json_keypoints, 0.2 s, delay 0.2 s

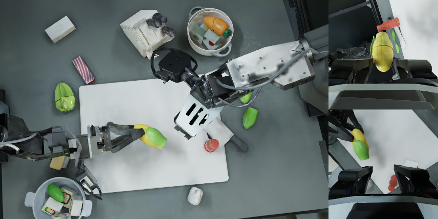R -74 -64 143, -9 34 -94, 66 -69 -31, 41. L -78 46 111, -1 -98 -19, 32 18 -93, 30. Camera -186 6 846, 20 -3 -98, -15 -99 0
{"right": {"points": [-63.3, -103.9, 255.5, -94.1, -42.6, 152.4, -53.7, -84.8, 133.5]}, "left": {"points": [-77.1, 163.6, 133.5, -70.2, 50.3, 87.2, -86.2, 41.4, 133.9]}}

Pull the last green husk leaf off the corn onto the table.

{"right": {"points": [-78.4, -51.9, 248.3, -115.4, 14.7, 150.5, -66.8, -18.3, 129.5]}, "left": {"points": [-77.1, 163.6, 133.5, -75.0, 47.6, 101.2, -81.4, 44.0, 119.9]}}
